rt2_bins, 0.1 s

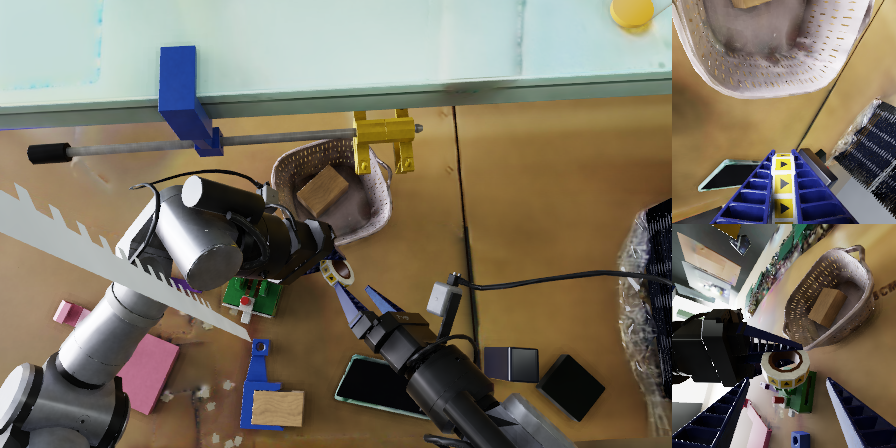R 338 -28 175, 74 55 -38, 3 -59 -81, 79. L 387 2 142, 7 -57 -82, 46 -71 54, 18. Camera 253 2 924, 24 0 -97, 0 -100 0

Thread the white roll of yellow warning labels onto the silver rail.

0 131 131 126 128 128 128 58 128 128 128 128 128 128 255
